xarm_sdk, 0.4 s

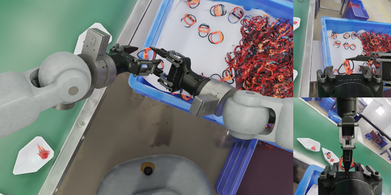R 445 -55 226, 69 58 -43, 71 -40 59, 40. L 452 -50 224, 29 -60 -75, -65 -70 30, 75. Camera 205 -6 1055, 16 -3 -99, -16 -99 0
right.set_servo_cartesian([445.3, -55.2, 225.8, 126.5, -43.3, 103.2])
right.set_gripper_position(336)
left.set_servo_cartesian([451.5, -50.4, 223.8, 158.2, -36.4, -29.8])
left.set_gripper_position(628)

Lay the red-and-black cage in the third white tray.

right.set_servo_cartesian([445.2, -55.0, 225.7, 126.6, -43.2, 103.2])
right.set_gripper_position(0)
left.set_servo_cartesian([453.3, -57.4, 217.8, 157.9, -36.2, -29.7])
left.set_gripper_position(292)
